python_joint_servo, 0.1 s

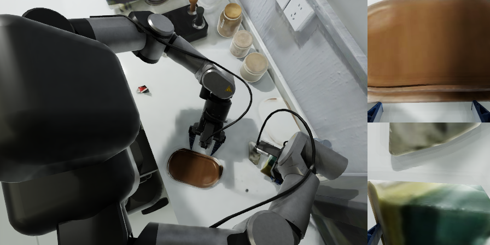R joints -86 -48 89 -57 88 -69 -4, 510 -265 45, 7 -11 -99, 82 57 0, 85. L joints -66 22 -67 -62 -66 -69 3, 276 -96 14, -47 -58 -67, -77 63 0, 77. Camera 174 -158 825, 9 23 -97, 93 -37 0
right.servo_j([-1.494, -0.838, 1.560, -0.988, 1.543, -1.203, -0.067])
right.gripper.move(0.085)
left.servo_j([-1.150, 0.380, -1.176, -1.082, -1.159, -1.201, 0.050])
left.gripper.move(0.077)

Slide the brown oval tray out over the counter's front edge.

right.servo_j([-1.509, -0.837, 1.595, -0.987, 1.512, -1.187, -0.067])
right.gripper.move(0.044)
left.servo_j([-1.160, 0.361, -1.183, -1.064, -1.161, -1.209, 0.052])
left.gripper.move(0.076)
